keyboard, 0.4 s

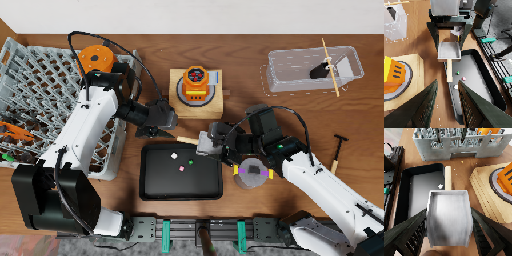R 58 664 180, -75 64 16, 21 1 98, 70. L -60 610 207, 73 66 -16, -22 0 -98, 34. Camera 789, 0 94 33, 100 0 0

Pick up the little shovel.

R> f1 x41 L> x1
